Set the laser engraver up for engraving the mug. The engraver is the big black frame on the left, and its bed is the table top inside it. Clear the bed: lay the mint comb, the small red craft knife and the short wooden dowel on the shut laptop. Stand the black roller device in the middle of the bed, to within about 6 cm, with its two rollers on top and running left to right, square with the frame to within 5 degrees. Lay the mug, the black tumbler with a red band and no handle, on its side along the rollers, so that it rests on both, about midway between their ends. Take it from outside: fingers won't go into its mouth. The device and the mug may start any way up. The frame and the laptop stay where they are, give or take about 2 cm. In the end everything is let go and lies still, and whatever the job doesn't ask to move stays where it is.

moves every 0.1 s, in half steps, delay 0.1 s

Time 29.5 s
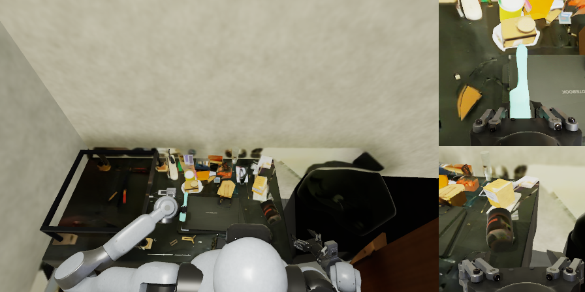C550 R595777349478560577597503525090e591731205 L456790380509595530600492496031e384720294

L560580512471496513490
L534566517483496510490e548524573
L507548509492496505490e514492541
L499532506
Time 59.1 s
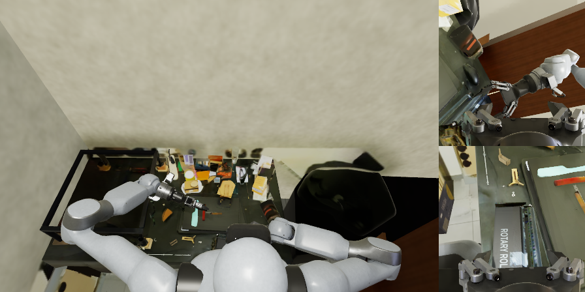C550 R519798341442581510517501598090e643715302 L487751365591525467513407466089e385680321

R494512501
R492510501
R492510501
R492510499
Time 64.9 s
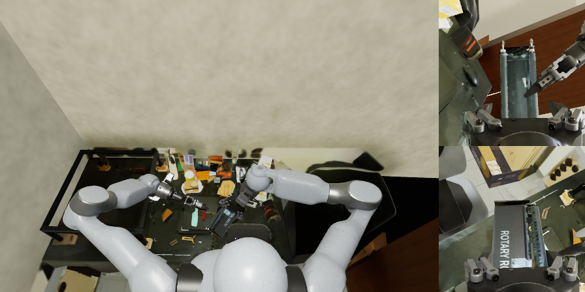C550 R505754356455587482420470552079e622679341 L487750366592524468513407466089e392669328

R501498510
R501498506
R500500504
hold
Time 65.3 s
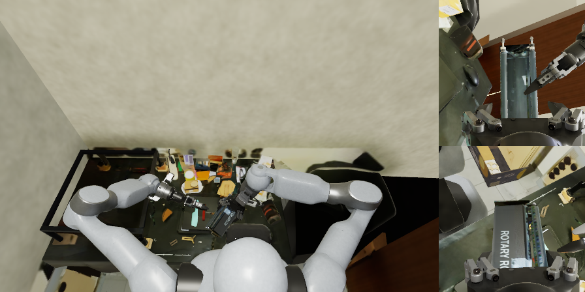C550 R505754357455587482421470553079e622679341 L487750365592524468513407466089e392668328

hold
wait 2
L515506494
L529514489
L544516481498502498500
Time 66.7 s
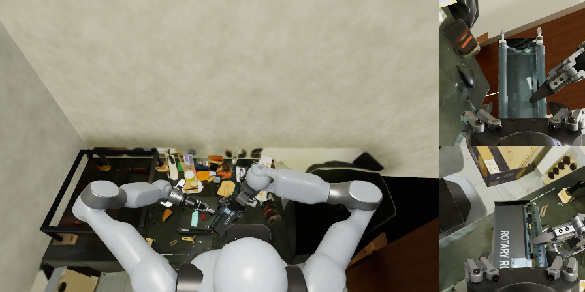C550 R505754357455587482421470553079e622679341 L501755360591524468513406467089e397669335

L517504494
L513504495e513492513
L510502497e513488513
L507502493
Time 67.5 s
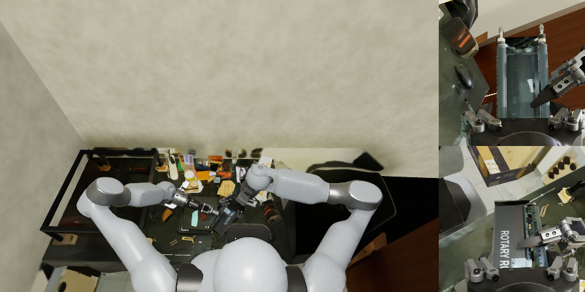C550 R505754357455587482421470553079e622679341 L506757359591524467513406467089e400668337

L504500498500500500461
L502498500500500500460e507494505
L502500502500500500471
R498496498 L500502502500500500474
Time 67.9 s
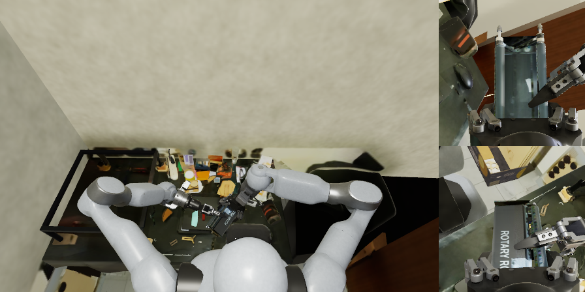C550 R505755357455588483421470553079e622679341 L506756358591524467513406468076e400667338

R498496498 L500502500500500500474
R498496498 L500502500500500500474
R498496498
R498496498
R498496498
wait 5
R498498500500498500514
R498498500500498500511
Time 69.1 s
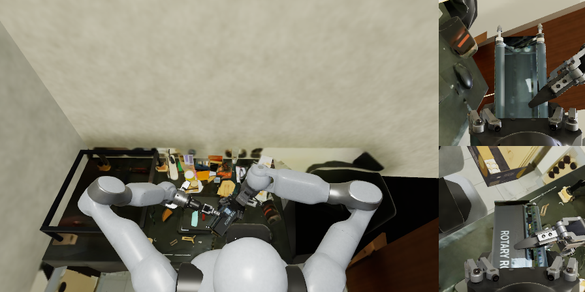C550 R505754357455587482421470553080e622679341 L506756358591524467513406468076e401667338

R498498500502500500510
R504506502 L504490500
R506508499 L504490500
R506508499 L504490500
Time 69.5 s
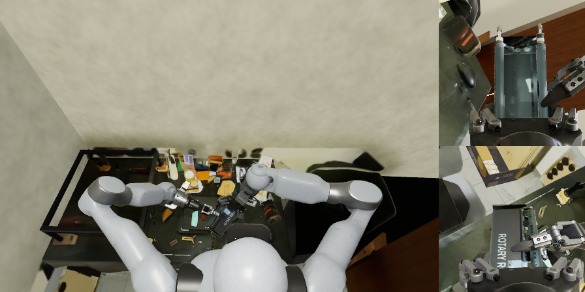C550 R504753357454587483421469552090e622678341 L506758359591525467514406468076e401667338

R506508499 L504490500
R514486502 L502494502
R523464506 L502494502
R532436513 L488500519502490504490
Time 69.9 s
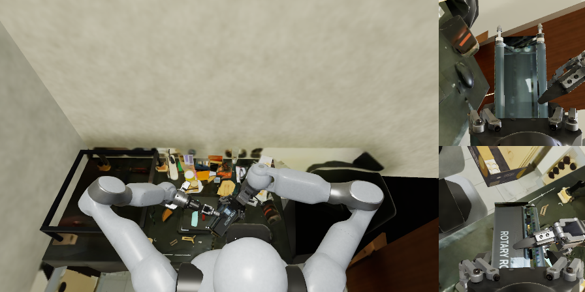C550 R507751357455588482421470553090e624677339 L506757358591524467513406468076e400667337

R538422516 L474506539503478506490
R541438526501514512500 L450514558503466510490
R541462528498528522500 L439518567503460512490
R550496521492536523500 L431512572503458514490
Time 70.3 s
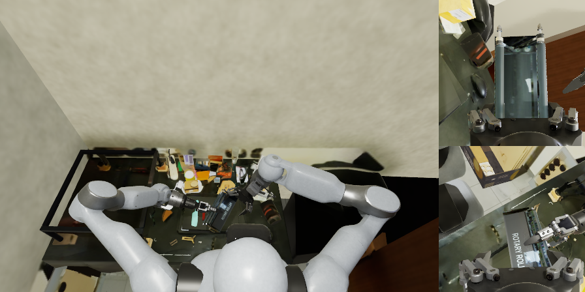C550 R515738362447584487429464561090e632676329 L498759369594530488526408470076e394666329

R552512519492538521500 L431510570501458514490
R558524518490538517500 L425506566501460514490
R562530516488536515500 L420506565503460514490e451512417
R564534513487536513500 L415502567503458514490e452518409
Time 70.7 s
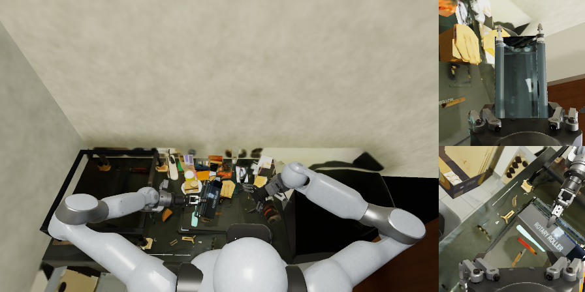C550 R526741367434575499454460579090e644682311 L482762383590541516543412479076e385666315

R564536513489534511500 L414496565501458514490
R566536511489534509500 L408488564502460516490
R568534511487534509500 L402486561500462516490
R573534508487536509500 L395482557500462516490
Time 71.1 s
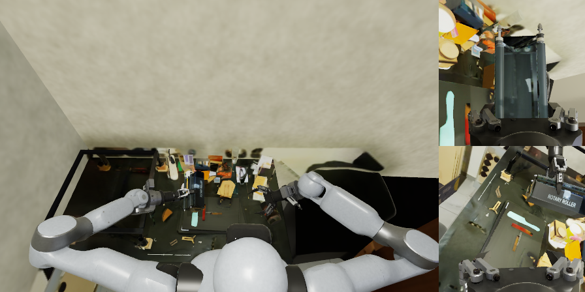C550 R540747370429570511478463590090e650685294 L463761396576550541557418494076e377671297

R575536508487536509500 L393478556500462518490e474566406
R583536501487538509500 L393472550498464516490e481582412
R586536499489538509500 L395464549498466514490
R595536490489542511500 L391458550498468516490
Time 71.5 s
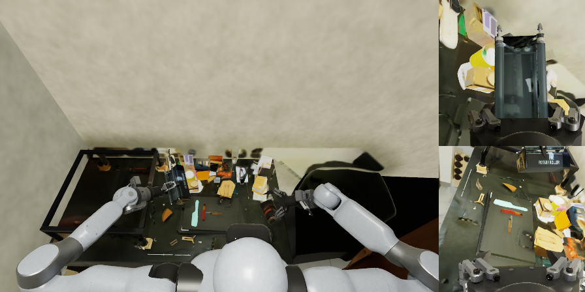C550 R556754372429566526506470595090e652685276 L441759405556561556566426514076e374681282

R599536481489542511500 L386462544496470519490
R605536471491544511500 L384460543496470517490
R605532467493544511500e479454400 L381460539496470517490
R606530455491546511500e472438404 L377466531492470519490
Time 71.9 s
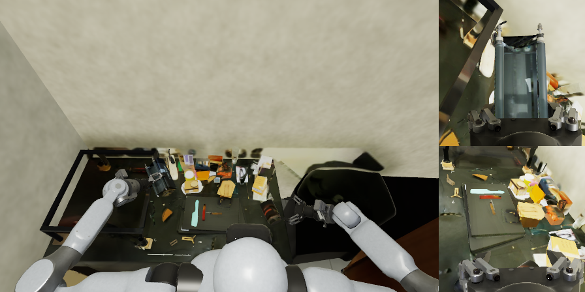C550 R578760368435561544539477589090e649681255 L419753411536570562570436532076e373688278

R607526450493544507500 L374470529492470519490e499472514
R591522452495538507500 L372476528490470519490
R572518456495530507500 L370488522486468518490
R549512467496522504500 L369512514482466518490
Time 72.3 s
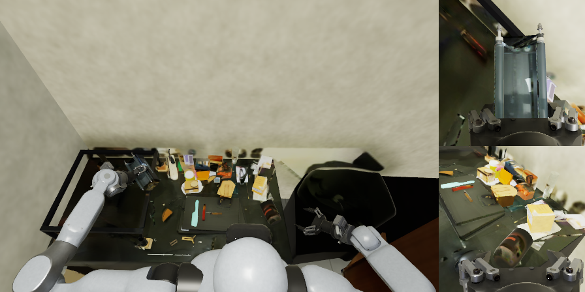C550 R597763359446560559563482576090e644672240 L395750415515578560567447552076e374682282

R538510476498516502500e484474478 L371528514480464520490
R518506484498508502500e491480493 L380556503476464519490e511468563
R511504491498504500500 L387570496473464515490e514486571
R506500497 L403580492473464511490
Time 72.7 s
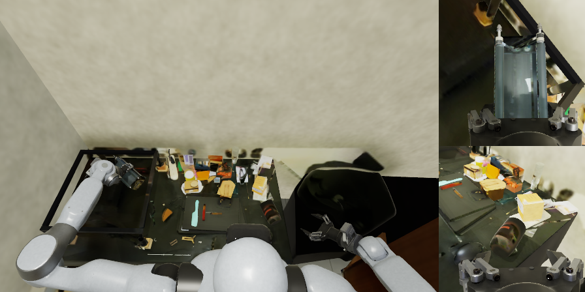C550 R602765356450560562569484571090e641668236 L373759417493587548556463575076e376675294

L411580493473464511490
L420586486475464509490e518548573
L425594480475462507490
L439596476474460503490
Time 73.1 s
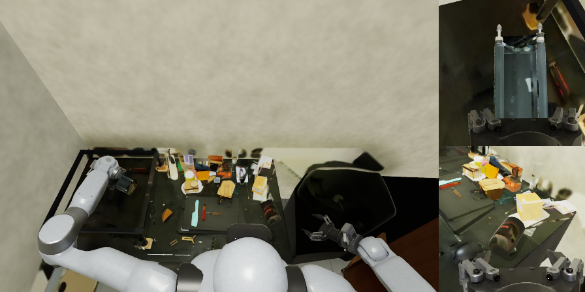C550 R602765356451560562569484570090e641668235 L359777414479594528536481591076e380680308

L449592477476460501490
L457592470480460498490
L460592462480458498490
L468580467484468500490
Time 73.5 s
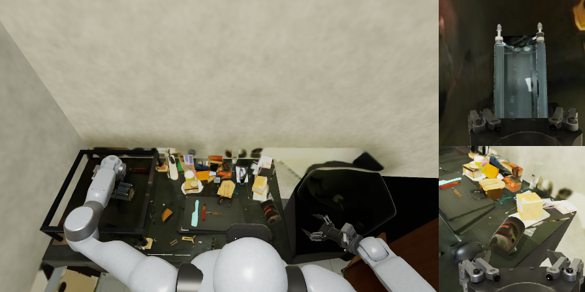C550 R602765356451560562569484570090e641668235 L353795411476597508510494599076e386694320

L477570476490480501490
L482548482494490503490
L482536484494496503490e515542504
L485518490e510538497
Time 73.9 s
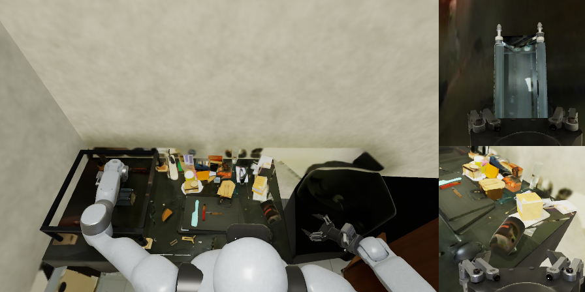C550 R602765356451560562569484570090e641668235 L351806409475597503502498600076e391703326

L493514489
L491504489498498500514
L489500487496498502514
L487500487496498502512
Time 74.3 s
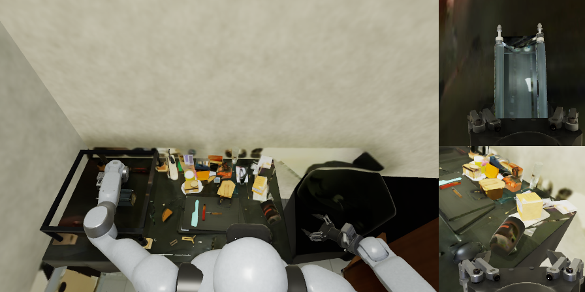C550 R602765356451560562569484570090e641668235 L351807410477597503501497600085e392707326

L488502483
L492504483
L495504487
L495504490
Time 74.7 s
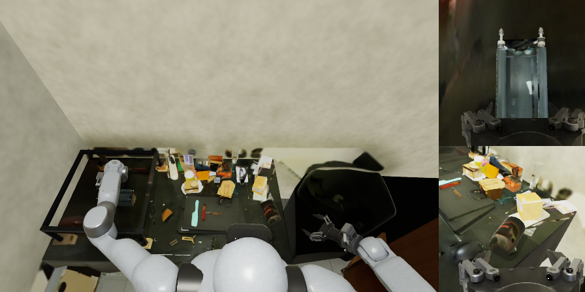C550 R602765356451560562569484570090e641668235 L351807409476597502501498600088e392707326

L495502492
L498502496
hold
hold
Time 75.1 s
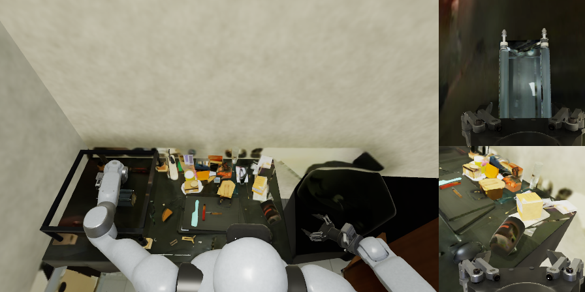C550 R602765356451560562569484570090e641668235 L350807408476597501500499600088e391706326

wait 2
L506478499
L512456501
L523424510504504500500
L530404517506506501500e476490466
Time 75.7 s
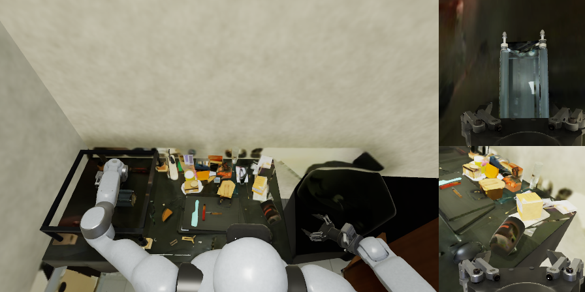C550 R602765356451560562569484570090e641668235 L352800407475597501501500600089e389704322

L556398534515520504500e468492449
L588408551525534505500
L603412543523538506500
L614416536521536504500
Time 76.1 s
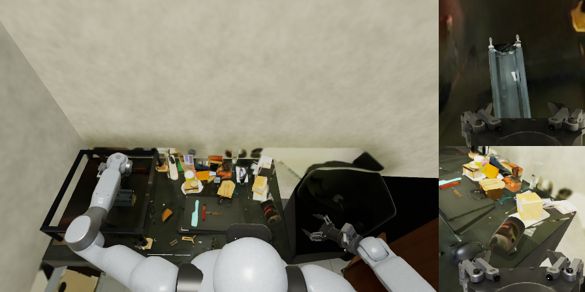C550 R602765356451560562569484570090e641668235 L365781413472595516519489598089e383701314

L620418531520532502500
L622422527518530498500
L625428521516530496500e495504487
L626432515516528496500e499508494
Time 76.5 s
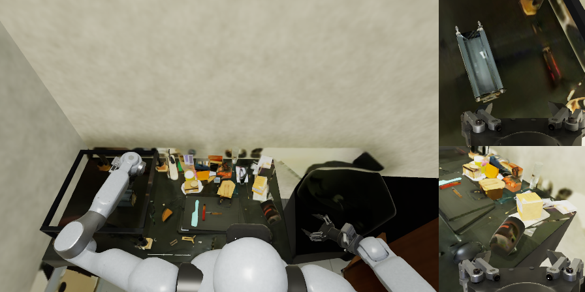C550 R602765356451560562569484570090e641668235 L388767418477592533539478589089e381698309

L633450506514526497500
L635460502510524497500
L640478497508524495500
L642484497507524493500
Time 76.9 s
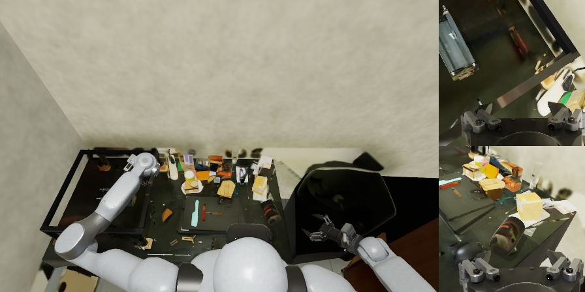C550 R602765356451560562569484570090e641668235 L414760419486590542553471580089e382700311

L640498489505522493500
L639508483501522494500
L638516477499522494500
L638516477499520494500
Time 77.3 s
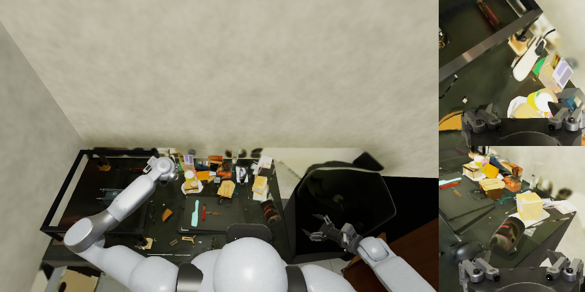C550 R602765356451560562569484570090e641668235 L442761416496589545562467571089e386704317

L636520471499520494500
L636522470499520492500
L633524468499518492500
L635522468499518492500
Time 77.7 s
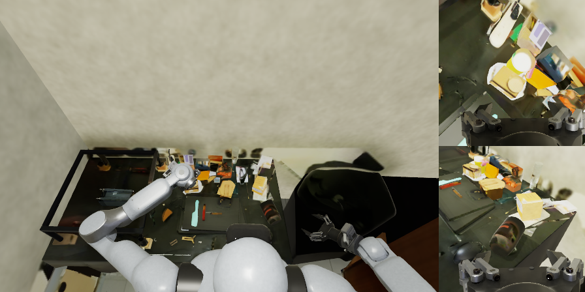C550 R602765356451560562569484570090e641668235 L468765411506589544569464563089e393709326

L635522462497518492500
L631522460497518492500
L630524458497518492500
L630524458499518492500
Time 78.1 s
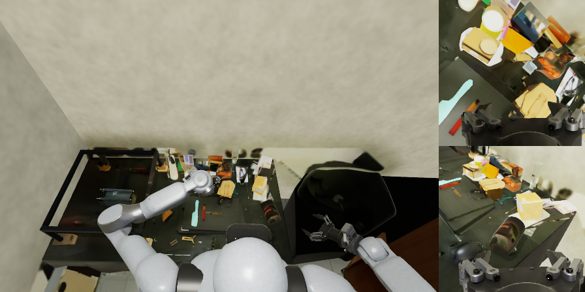C550 R602765356451560562569484570090e641668235 L494770403515590541575462555089e404715335

L630524456499518490500e557510544
L628524454497518490500e559506544
L624522457499516492500
L626522456501516492500
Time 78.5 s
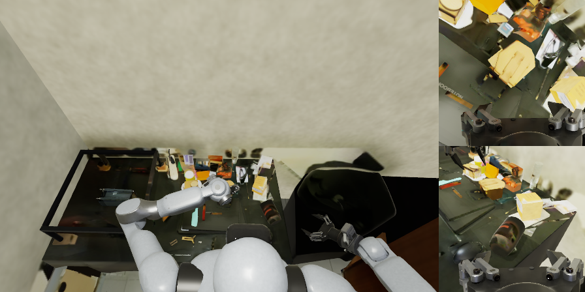C550 R602765356451560562569484570090e641668235 L520775395526589538578457546089e416719343

L625528450499516492500
L624530453499516492500
L622534453499516492500e577520524
L620540453499514492500e579520520
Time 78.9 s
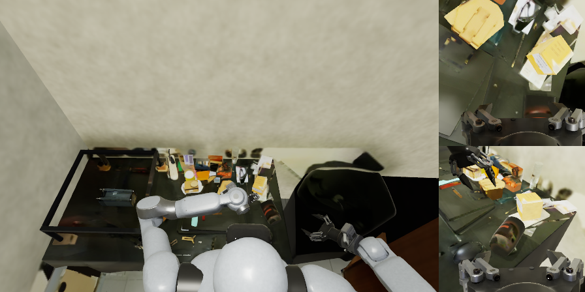C550 R602765356451560562569484570090e641668235 L546781385535587534580453537089e432725349

L599540463501512494500
L579540471501510494500
L552534480500506496500
L539526486500504498500
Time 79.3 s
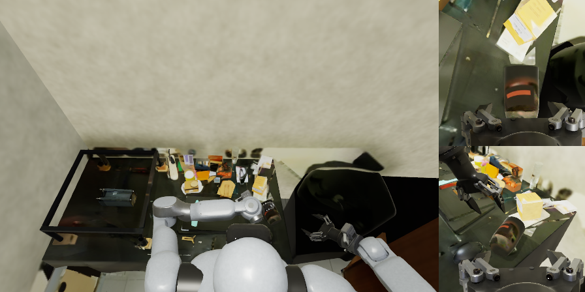C550 R602765356451560562569484570090e641668235 L562788378541585532581450531089e443729350

L524514495
L514508497
L506502499
L506500499e501490506
